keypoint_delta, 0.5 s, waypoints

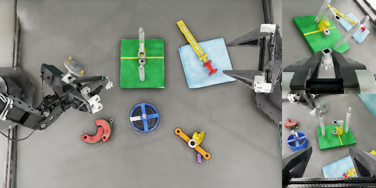R 203 578 203, -92 36 16, 17 1 98, 62. L -132 698 182, 71 36 60, 69 -47 -54, 16. Camera 805, -3 98 20, 100 3 0

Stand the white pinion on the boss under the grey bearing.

R500500500500500500500500500 L541552551516467483545431478
